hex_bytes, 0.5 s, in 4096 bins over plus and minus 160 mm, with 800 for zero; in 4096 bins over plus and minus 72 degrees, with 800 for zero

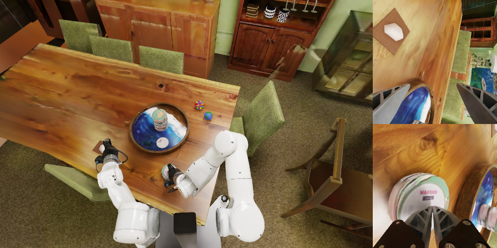R -125 1208 459, -41 74 53, -45 -67 59, 0. L -464 1062 576, -32 43 84, -15 -90 40, 68. Camera 1259, -2 83 56, 100 2 0

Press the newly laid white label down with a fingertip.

8077A18368018027FFFFF800800800800800800257
